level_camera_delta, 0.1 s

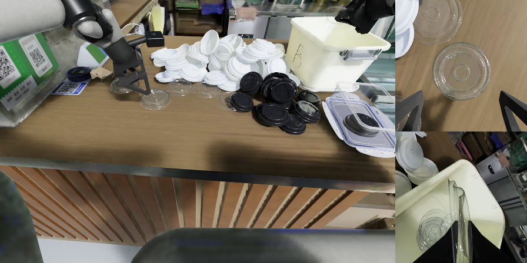R 411 167 625, -22 46 86, 54 -68 50, 10. L -149 300 486, 35 92 18, 31 7 -95, 82. Base. Camera 373, 0 72 70, 100 -1 0

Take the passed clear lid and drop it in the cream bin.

R507501503498503501499 L499506502501499500501 B500500500
